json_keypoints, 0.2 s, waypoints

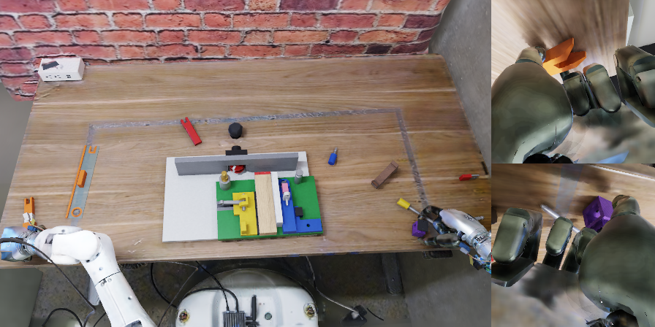R 366 -499 24, 20 68 -71, -96 28 0, 53, tips 38 -130 243, 40 -194 244, 32 -140 150, 53 -143 142, 67 -149 120. L 420 618 10, 48 14 -86, -26 96 1, 27, tips -6 148 237, -7 189 237, 4 149 142, 22 154 132, 41 162 118. Camera 0 22 1123, 48 -2 -88, -5 -100 0
{"right": {"points": [342.6, -581.1, 108.5, 401.4, -509.5, 24.1, 331.6, -489.4, 23.7], "thumb": [38.1, -130.2, 242.9], "index": [39.6, -194.3, 243.6], "middle": [31.6, -140.3, 150.0], "ring": [53.2, -143.4, 142.3], "little": [67.0, -149.2, 119.7]}, "left": {"points": [361.7, 601.3, 113.3, 413.6, 640.7, 9.8, 426.1, 595.1, 9.5], "thumb": [-6.0, 148.2, 236.9], "index": [-7.1, 189.0, 236.8], "middle": [4.1, 149.1, 142.0], "ring": [22.1, 153.6, 132.4], "little": [40.8, 162.1, 118.0]}}

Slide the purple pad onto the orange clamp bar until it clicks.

{"right": {"points": [344.0, -575.9, 102.1, 404.5, -504.3, 18.3, 332.1, -483.4, 17.7], "thumb": [38.1, -130.4, 242.9], "index": [39.7, -194.0, 243.5]}, "left": {"points": [361.6, 601.1, 113.6, 417.1, 627.5, 10.0, 422.4, 608.2, 9.8], "thumb": [-6.3, 147.5, 237.2], "ring": [22.1, 153.5, 132.5]}}
